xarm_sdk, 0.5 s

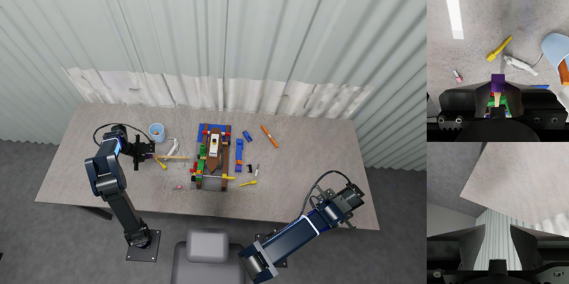R 138 -469 315, 32 -51 -80, 84 55 -1, 37. L 370 312 163, 17 -38 -91, 98 10 14, 20. Camera -82 -27 1173, 47 2 -88, 4 -100 0
right.set_servo_cartesian([138.2, -468.7, 314.6, -179.1, 36.8, 123.8])
right.set_gripper_position(378)
left.set_servo_cartesian([370.0, 312.4, 163.1, 171.0, 23.2, 92.5])
left.set_gripper_position(200)

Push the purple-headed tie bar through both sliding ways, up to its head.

right.set_servo_cartesian([138.2, -468.8, 314.7, -179.1, 36.8, 123.6])
right.set_gripper_position(387)
left.set_servo_cartesian([322.6, 299.6, 82.6, 187.3, 37.1, 92.5])
left.set_gripper_position(0)
